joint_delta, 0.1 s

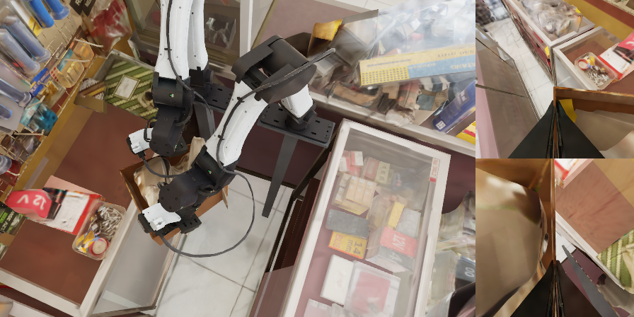R joints 9 73 28 -30 17 50, 225 -161 194, 29 -25 -93, -67 -74 -1, 4. L joints -26 110 53 15 2 4, 419 -65 207, 64 -36 -68, -51 -86 -2, 3. Camera 494 158 1049, -36 -14 -92, -36 93 0

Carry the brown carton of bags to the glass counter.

R582565550511499476496 L582463431528490470497
